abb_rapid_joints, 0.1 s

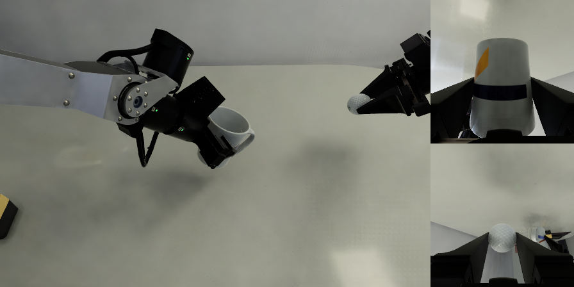R joints -16 124 105 -70 -48 -88, 437 -283 162, 19 72 -67, -96 28 3, 42. L joints -32 105 67 -12 17 25, 371 2 131, 39 -57 -72, 87 49 8, 75. Camera 32 2 462, 70 3 -71, 1 -100 -2
T_ROB_R: MoveAbsJ [-16.3,124.3,104.6,-69.9,-48.4,-88.4], vmax, fine, tool0;
T_ROB_R: g_MoveTo 42.2;
T_ROB_L: MoveAbsJ [-31.6,104.7,67.4,-12.3,16.8,24.7], vmax, fine, tool0;
T_ROB_L: g_MoveTo 74.5;

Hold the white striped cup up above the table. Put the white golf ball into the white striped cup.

T_ROB_R: MoveAbsJ [-10.1,115.4,99.7,-72.7,-50.5,-88.1], vmax, fine, tool0;
T_ROB_R: g_MoveTo 0.0;
T_ROB_L: MoveAbsJ [-33.9,113.1,87.7,-32.4,19.8,34.5], vmax, fine, tool0;
T_ROB_L: g_MoveTo 34.2;
